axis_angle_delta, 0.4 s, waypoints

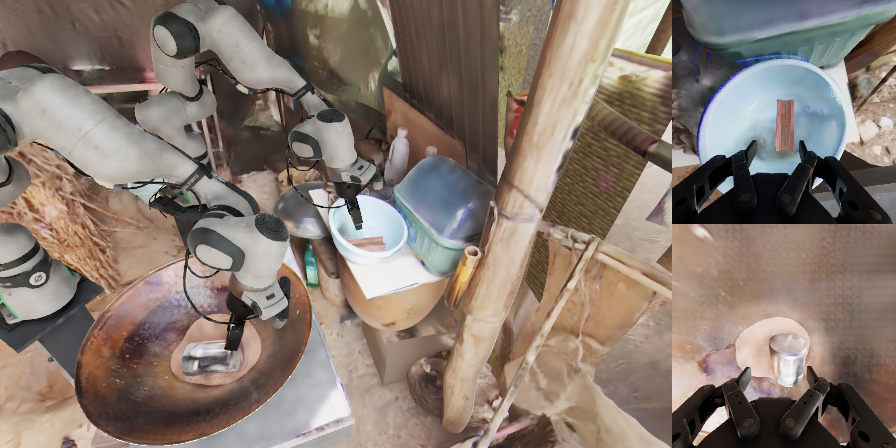R 534 -141 171, -32 -19 -93, 52 -85 -1, 89. L 636 322 230, 17 15 -97, 63 -78 -1, 72. Camera 993 -462 907, -37 68 -63, 88 48 0

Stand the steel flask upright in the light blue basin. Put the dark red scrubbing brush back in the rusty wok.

right position: 0.1 -0.2 0.0; rotation: -0.80 0.48 0.35 0.3
left position: 1.3 -0.2 -1.1; rotation: 0.07 -0.75 -0.65 0.7; gripper: 7.1
